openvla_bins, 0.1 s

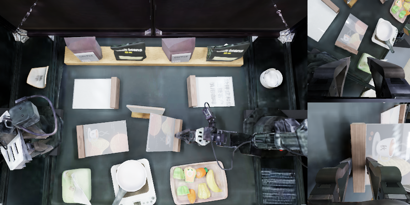R 102 130 815, -83 -1 56, -55 -19 -81, 23. L -301 110 568, 41 21 89, 55 72 -42, 33. Camera 865, 0 -14 -99

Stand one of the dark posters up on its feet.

130 129 130 128 129 128 80 128 128 128 128 128 128 135
